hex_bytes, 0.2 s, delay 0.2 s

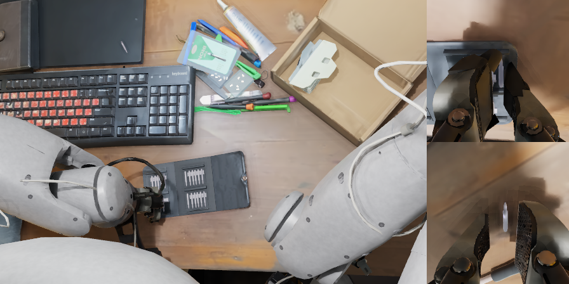R -18 842 -4, 0 100 0, -81 0 58, 18. L -317 839 46, 0 100 0, -99 0 -11, 2. Camera 854, -22 96 18, 97 23 0

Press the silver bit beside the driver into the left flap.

8067E77F28147FA805E76800800800800800800FFF
